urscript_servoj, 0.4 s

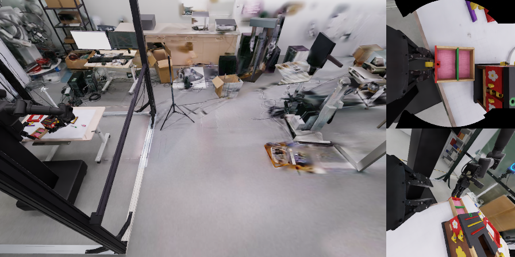R joints -32 -69 85 -106 -53 8 47, 171 -123 114, -29 83 -48, 78 -8 -62, 40. L joints -16 56 -81 -124 83 23 60, 159 139 17, 26 -9 -96, -32 -95 0, 31. Camera -1253 -1711 1713, 67 -1 -74, -2 -100 0
servoj([-0.5669, -1.2128, 1.4779, -1.8448, -0.9316, 0.1417, 0.8166]) # right
rq_move(161) # right
servoj([-0.2716, 0.9858, -1.4054, -2.1560, 1.4462, 0.4055, 1.0507]) # left
rq_move(181) # left

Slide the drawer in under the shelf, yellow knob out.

rq_move(158) # right
servoj([-0.2763, 0.9813, -1.4029, -2.1471, 1.4600, 0.4064, 1.0480]) # left
rq_move(255) # left
